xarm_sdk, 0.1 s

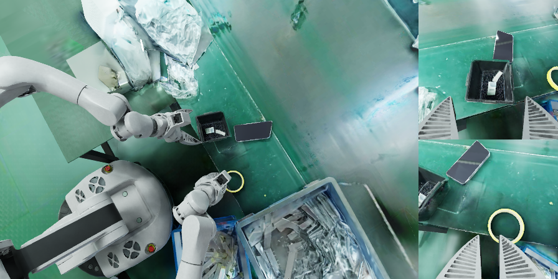R 621 -120 76, 38 7 -92, 18 -98 0, 32. L 637 106 127, 53 -14 -83, -26 -97 -1, 119. Camera 570 -110 1247, 8 13 -99, 86 -51 1
right.set_servo_cartesian([621.4, -120.0, 76.5, -179.9, -22.7, 10.1])
right.set_gripper_position(227)
left.set_servo_cartesian([636.6, 106.5, 127.5, -179.5, -33.4, -15.4])
left.set_gripper_position(840)

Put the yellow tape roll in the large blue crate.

right.set_servo_cartesian([642.9, -116.5, 69.8, -180.1, -23.8, 9.9])
right.set_gripper_position(233)
left.set_servo_cartesian([641.3, 103.5, 136.3, -179.7, -34.2, -15.4])
left.set_gripper_position(850)
